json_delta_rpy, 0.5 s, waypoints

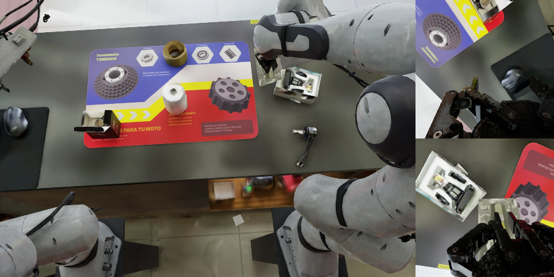R 499 -253 141, -6 7 -100, -34 94 9, 20. L 427 455 283, 1 0 -100, -84 54 -1, 88. Camera -49 -32 1054, 33 -1 -94, -6 -100 -1

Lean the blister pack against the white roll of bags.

{"right": {"position": {"x": 6.8, "y": 69.0, "z": 2.7}, "rotation": {"roll": 6.0, "pitch": -4.5, "yaw": 32.6}, "grip": 0.00}, "left": {"position": {"x": 0.0, "y": 0.2, "z": 0.0}, "rotation": {"roll": 0.1, "pitch": 0.0, "yaw": -0.1}}}
